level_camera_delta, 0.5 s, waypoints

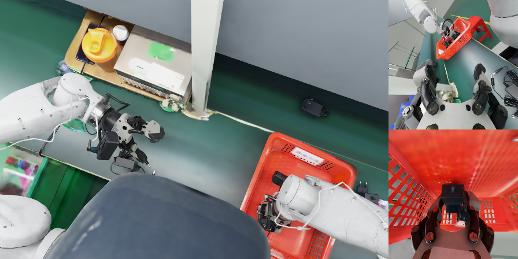R 227 970 -109, -15 94 -31, 89 0 -45, 46. L -110 784 95, 83 21 -52, -52 64 -57, 85. Camera 1002, 0 98 18, 100 0 0

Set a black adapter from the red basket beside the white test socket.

R474404524510497521454 L506500497496498501502
